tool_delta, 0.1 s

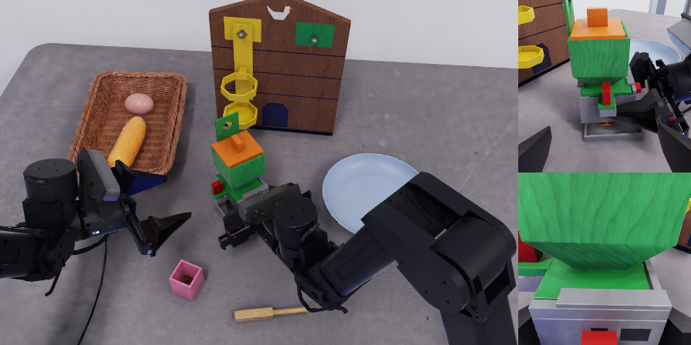R -24 686 523, -51 24 83, 85 -1 53, 60. L -133 623 468, 83 27 49, 51 -1 -86, 82. Camera 743, 0 77 64, 100 0 0

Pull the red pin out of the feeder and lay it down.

R497502503499502501458 L501502499499500501500
